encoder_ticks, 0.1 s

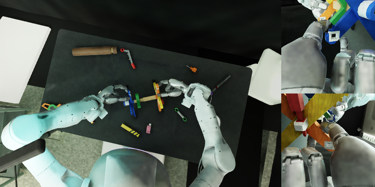R joints 58 -37 27 62 -54 44 -1, 451 -71 112, -54 82 -22, -68 -27 68, 23, tips -48 -80 197, -46 -112 198, -27 -79 96, -7 -82 91, 12 -87 82. L joints 114 -46 -61 109 7 -21 16, 408 88 136, -2 -93 -35, 66 25 -70, 42, tips -54 69 196, -53 121 196, -26 78 96, -7 82 92, 11 86 82. Camera 381 10 1287, 4 1 -100, 16 -99 0
2703,1632,2355,2757,1436,2552,2034,23,-48,-80,197,-46,-112,198,-27,-79,96,-7,-82,91,12,-87,82,3348,1522,1349,3294,2130,1805,2229,42,-54,69,196,-53,121,196,-26,78,96,-7,82,92,11,86,82

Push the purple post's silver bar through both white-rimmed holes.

2703,1632,2355,2757,1436,2552,2034,0,-48,-80,197,-45,-111,198,-27,-79,96,-7,-82,91,12,-87,82,3344,1527,1353,3291,2133,1802,2229,45,-54,69,196,-53,121,196,-26,78,97,-7,82,92,11,86,82
